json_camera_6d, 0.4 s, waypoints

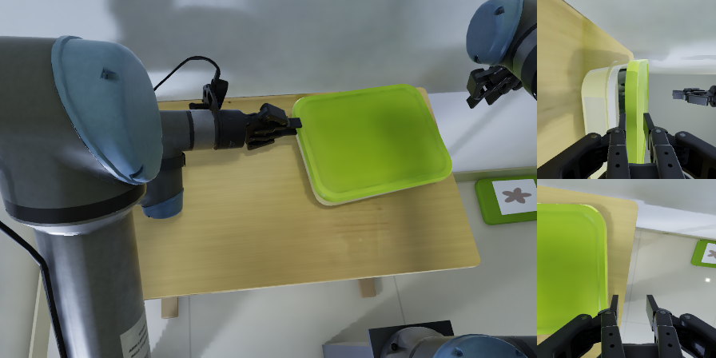R 416 -155 737, -5 40 92, 97 -20 14, 34. L 50 -107 775, 91 -9 40, 32 -43 -84, 22. Camera 753, 5 -40 -92
{"right": {"position": [0.416, -0.155, 0.737], "rotation": [-0.242, -0.895, 0.375, 0.969, -0.202, 0.143], "gripper": 0.034}, "left": {"position": [0.050, -0.107, 0.775], "rotation": [-0.247, -0.900, 0.360, 0.322, -0.427, -0.845], "gripper": 0.022}}

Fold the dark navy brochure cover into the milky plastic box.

{"right": {"position": [0.440, -0.161, 0.717], "rotation": [-0.244, -0.895, 0.373, 0.968, -0.204, 0.144], "gripper": 0.040}, "left": {"position": [0.021, -0.104, 0.750], "rotation": [-0.246, -0.900, 0.361, 0.322, -0.427, -0.845], "gripper": 0.028}}
